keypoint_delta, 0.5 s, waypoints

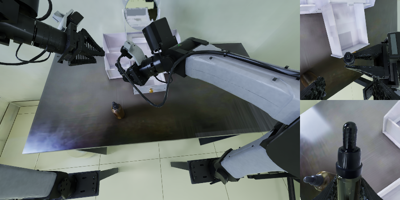R -70 380 282, -75 66 12, 40 29 87, 23. L -155 291 293, 67 70 26, 74 -67 -9, 54. Camera 568, 4 90 44, 100 -4 0

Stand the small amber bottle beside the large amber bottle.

R499489499499496509493492497 L507508501502499486511496486
